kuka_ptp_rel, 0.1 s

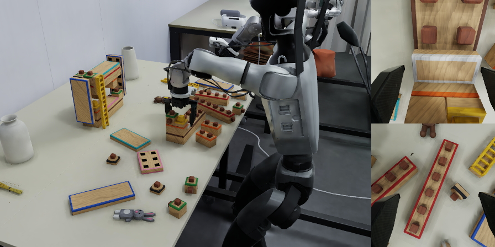R joints -67 -109 65 -10 92 34 18, 288 -269 130, 58 24 -77, 38 -92 0, 74. L joints -115 25 -107 19 -53 52 -50, 306 28 54, 1 2 -100, -100 5 -1, 74. Camera -87 1000 638, 31 -81 -49, -93 -36 0

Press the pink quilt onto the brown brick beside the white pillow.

R: GRIP(75.0)
L: PTP_REL {A1 -1.39, A2 0.48, A3 -0.03, A4 -0.39, A5 -0.12, A6 0.20, A7 -1.18}
L: GRIP(73.4)
